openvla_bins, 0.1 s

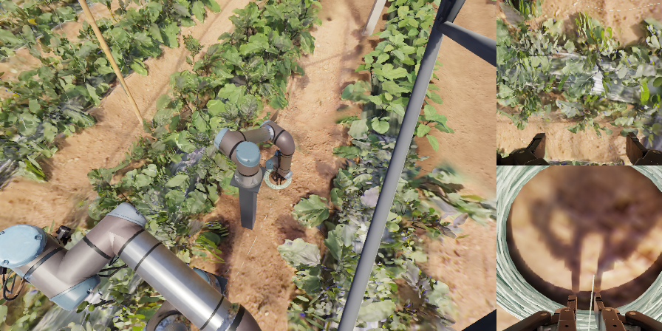R 267 154 2110, 5 83 55, 99 -10 7, 22. L -556 260 700, -43 37 82, -30 80 -52, 88. Camera 1941, 0 -55 -83

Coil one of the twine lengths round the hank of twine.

128 129 129 137 127 128 63 128 128 128 128 128 128 255
